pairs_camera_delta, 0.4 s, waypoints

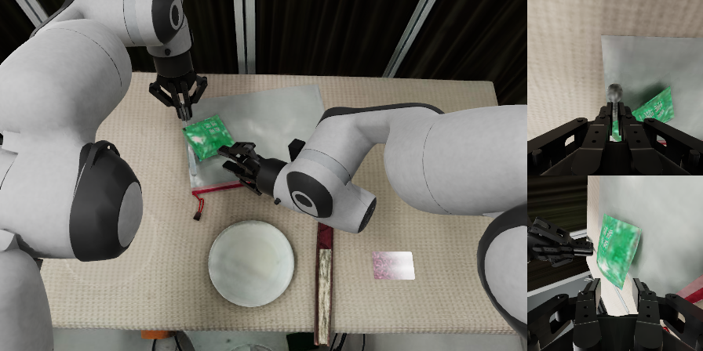R -76 -35 860, -78 -32 54, 19 70 69, 37. L -180 -145 904, 5 72 69, 99 -14 7, 6. Camera 860, 2 -35 -94

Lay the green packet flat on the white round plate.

R: position x=-27 y=-5 z=+20 grip=+1 | L: position x=+0 y=-1 z=+0 rotation rx=+0.1 ry=+0.0 rz=+0.0 grip=-6
